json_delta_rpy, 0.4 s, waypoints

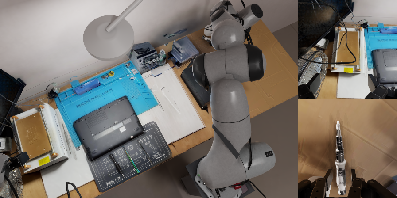R 592 -675 13, 29 18 -94, -52 85 0, 38. L 344 357 369, 45 -2 -89, -1 -100 2, 88. Camera 63 -7 1201, 30 -15 -94, -45 -89 0

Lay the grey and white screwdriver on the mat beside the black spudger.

{"right": {"position": {"x": 1.0, "y": -1.5, "z": -7.9}, "rotation": {"roll": -0.1, "pitch": -0.2, "yaw": -0.6}, "grip": 0.43}}
